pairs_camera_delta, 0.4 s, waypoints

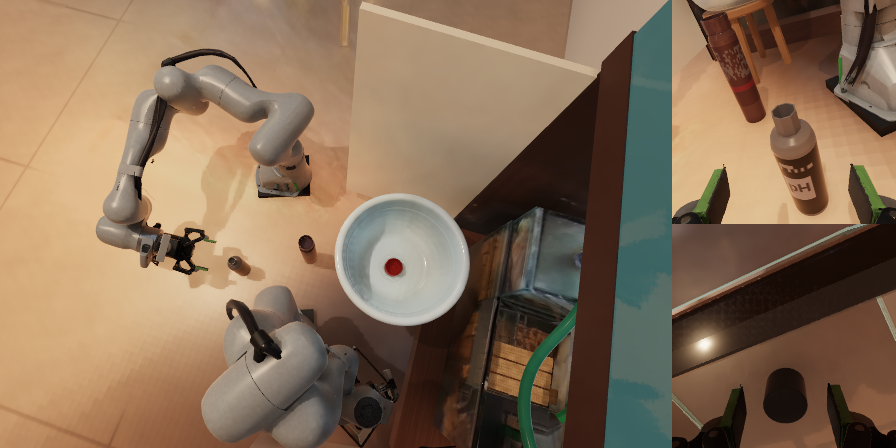R 70 550 1174, -1 29 96, 38 89 -26, 63. L -408 106 1170, 94 27 19, -26 96 -8, 88. Camera 1310, 0 -30 -95

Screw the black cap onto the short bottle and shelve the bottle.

R: position x=+1 y=-1 z=-1 rotation rx=+0.1 ry=+0.1 rz=-0.1 grip=+1 | L: position x=-6 y=+7 z=+53 rotation rx=-14.1 ry=+7.7 rz=+1.9
